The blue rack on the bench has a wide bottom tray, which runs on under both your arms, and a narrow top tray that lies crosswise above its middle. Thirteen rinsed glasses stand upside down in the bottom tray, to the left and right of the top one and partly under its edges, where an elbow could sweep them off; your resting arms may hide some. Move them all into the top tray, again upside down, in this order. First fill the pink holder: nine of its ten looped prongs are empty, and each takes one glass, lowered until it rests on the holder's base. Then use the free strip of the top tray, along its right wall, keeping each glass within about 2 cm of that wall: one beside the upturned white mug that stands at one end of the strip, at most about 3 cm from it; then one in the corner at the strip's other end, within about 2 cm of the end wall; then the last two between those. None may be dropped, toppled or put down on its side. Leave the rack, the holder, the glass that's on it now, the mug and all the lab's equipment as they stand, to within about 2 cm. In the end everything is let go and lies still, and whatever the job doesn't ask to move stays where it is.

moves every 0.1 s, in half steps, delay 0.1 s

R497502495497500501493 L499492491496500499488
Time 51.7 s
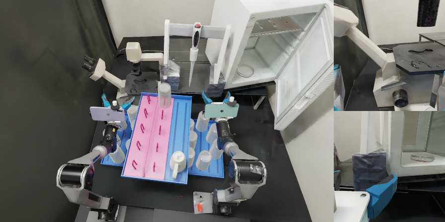C556 R565694411506500600600497494117 L432699411502506600600505498117

R497502489496500501493 L499486483494502498488
R496504482493500502486 L496466463489502496469
R496500475493500502489 L495448446485504493475
R491500463489498503471 L494430424479504493487
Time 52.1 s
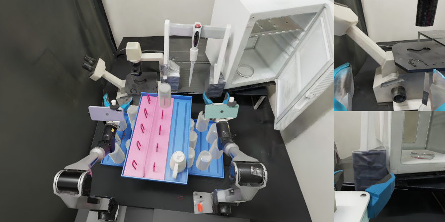C556 R565696409506504600600497495101 L432696406504513599600504496082

R487502451484498503476 L494422411476506496500
R478510425475496504488 L493412401473506497500
R471518404469494504500 L490410396473506499500
R466524379463492504500 L492412390472508501500
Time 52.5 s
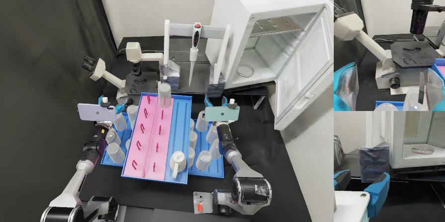C556 R563696398504516599600499496077 L431683391507527596600501493081

R463528363460492501500 L494412384472510501500
R464530347460490499500 L501418389475512500500
R466532337461490498500 L505424396478512501500
R468532329466488499500 L508442418485510501500
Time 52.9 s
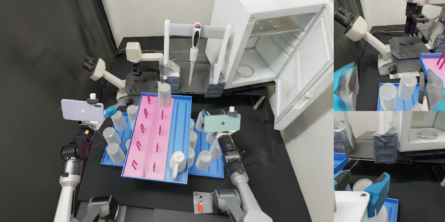C556 R556699374499535594600498502077 L428668375510540591599500489081

R470530325470488503500 L510458438489510503500
R471524328475484506500 L508476463494506500500
R473522329476482509500 L509484480
R476522349480480510500 L508488490
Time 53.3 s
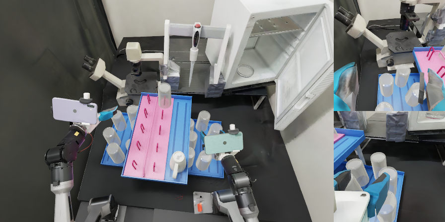C556 R551703345490548587599501511077 L429665368513546588599500486081

R483526368484482511500 L506486494
R495524406487488506500 L504484493
R499520434492490504500 L504484495
R495508465495492503500 L504486495
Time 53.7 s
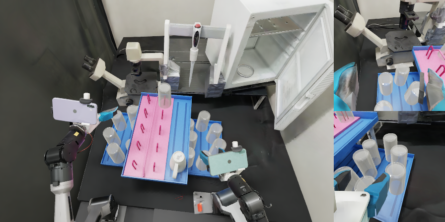C556 R549708328481555581598506519077 L429664368513546588599499486081

R495496484 L503490497
R499490496 L503494499
R501488498
R503488499
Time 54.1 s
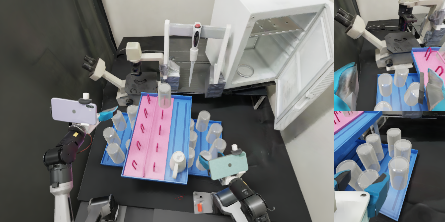C556 R548709326478556579597507522077 L429663367513545588599500485081

R504488499
R503490499
R502494501
hold
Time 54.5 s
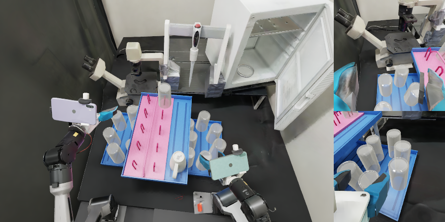C556 R548708326478556580597507522077 L429663367513545588599500485081

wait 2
R499506497501496498500 L499510504498498499500
R497512497501492496500 L498516506498494499500
R496528494498486493500 L497536516495488496510
R494544492495482490500 L492552523495482496510
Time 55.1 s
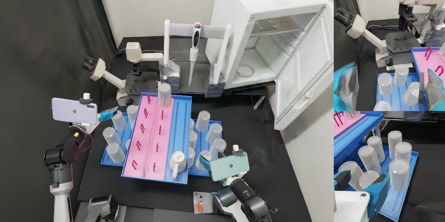C556 R548707325475554580596506526077 L430664368512546588599499487085

R494560494494480487500 L489570532494476498506
R492566497494480487500 L489582540494472498500
R492566512497488491500 L489586545496470501500
R490562524498498493500 L492590548497470503500
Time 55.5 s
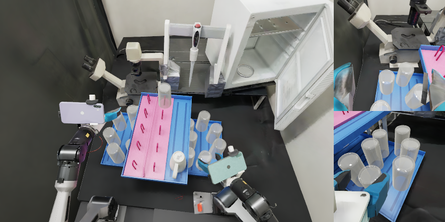C556 R546716325469558575593501537077 L428675372500549587600497502090

R491548528 L495588547501472504500
R489532528500504500500 L496586545504474506500
R491520520500504500460 L498586546507476504500
R494514511501502498460 L500586544507476504500
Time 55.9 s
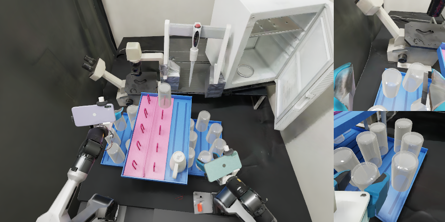C556 R545721328471558576594501535063 L427689378484547587598499519090

R496512505499500497460 L503580541507480504500
R497512503499498497460 L501574534506482506500
R497512503499498497460 L496560524504486506500
R497514501499500497460 L492548516504490506500
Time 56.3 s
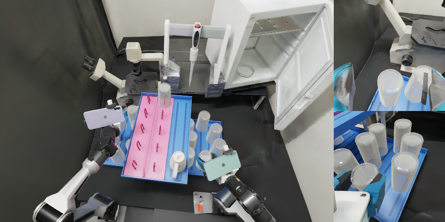C556 R545721329471557577594501535056 L429699385476543587596498528090

R494480506504498499490 L493530508501494504500
R489446509509496503490 L493522502498496506500
R496416507506498500490 L494516498498498506500
R504388506505502497490 L494514498498500506500
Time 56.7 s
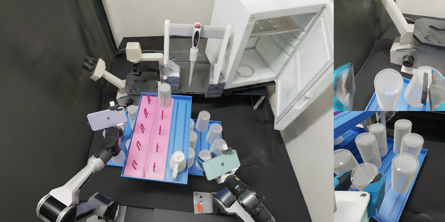C556 R545719329472559576594499534056 L429702386474542587595497530090

R503358511506504496490 L494514498497500508500
R501344517504506495490 L494514498496500507500
R491342528505504497490 L494512498496500505500
R482344536507502498490 L496510499
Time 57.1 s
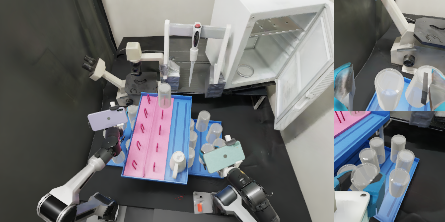C556 R545698332478561576595495532056 L428703386474542587595498530090

R471350549510498501490 L497506497
R464352558512494502490 L496504499
R451360566513490504490
R442366567514488509490
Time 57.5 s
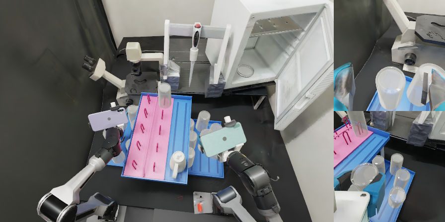C556 R541678341477559577595494532056 L428704385473542587595500530090

R425378572511486512490
R412386574508484515490
R391392580507482517490
R377396584507482517490
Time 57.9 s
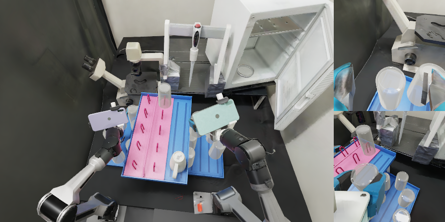C556 R529664354470558575592498539056 L428703385473542587595500530090

R363404583508482515490
R360416586508484513490
R374430574512486508490
R390446565513488506490
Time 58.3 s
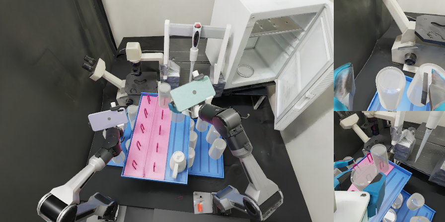C556 R505658369460559570588502548056 L428703385473542587595500530090

R420462545509490503490
R444468530508494503490
R470462513509496505490
R489456501511498506490
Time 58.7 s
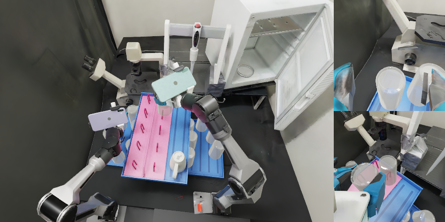C556 R494660376459561568585500552056 L428703385473542587595500530090

R497454495510500508490
R497452495510500508490
R500452494510500508490
R500454494510500508490
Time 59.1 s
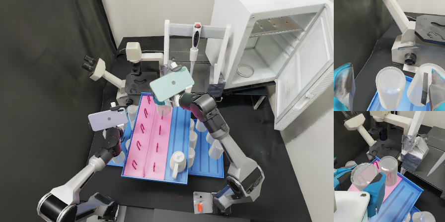C556 R494659376459560568585499552056 L428703385473542587595500530090

R499462496508500507490
R499470496506500506490
R501476498505500504490
R500486500
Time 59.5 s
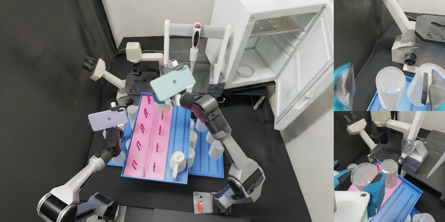C556 R494656375458558570585500552056 L428703385473542587595500530090

R497494501
hold
hold
hold
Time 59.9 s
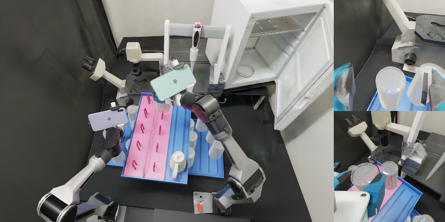C556 R494654375457557570585500552056 L428703385473542587595500530090

hold
R501510498
R503518497
R503542497498500499490
R503560497497500497490
R501570498
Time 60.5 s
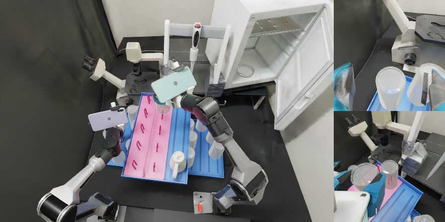C556 R494658375457556570585500552056 L428703385473542587595500530090

R500570500
R499564502
R499560502
R499550502
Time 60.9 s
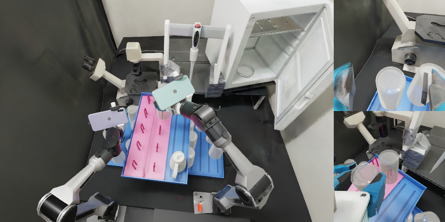C556 R494669375458558570585499552056 L428703385473542587595500530090

R499542502
R501534503
R502528501498500499490
R502520501498500499516
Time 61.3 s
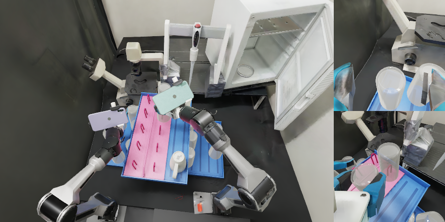C556 R494675375458558570585499552056 L428703385473542587595500530090

R503512499498500499516
R501510498498498499514
R504522495495500496500
R506534494491500495500
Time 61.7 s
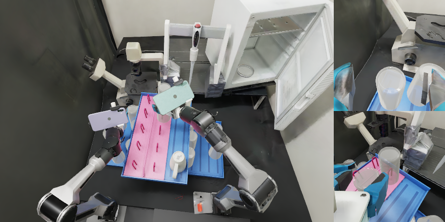C556 R493672375456554572585500553070 L428703385473542587595500530090

R508536494490500492500
R506534494490500492500
R506532496492500493500
R505526497493500496500
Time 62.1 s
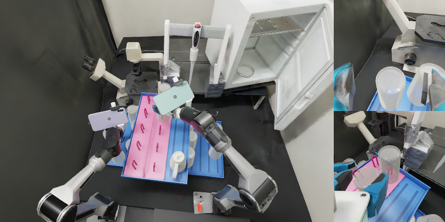C556 R494673374456556571585500553070 L428703385473542587595500530090

R507508492
R511494485
R520476471
R528458459
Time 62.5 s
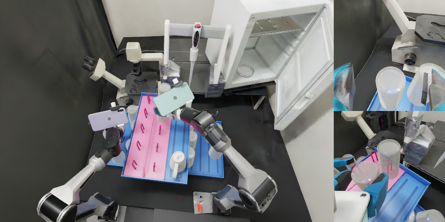C556 R496676372458560568585499553070 L428703385473542587595500530090

R550452439504504501508
R565458425503508503508
R589492409501512503520
R606526403498516499517
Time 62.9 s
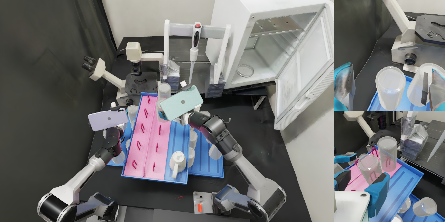C556 R505670361459558570587500550086 L428703385473542587595500530090

R616556399499516497508
R619566401499516497500
R619574407503512497500
R618578411505508497500
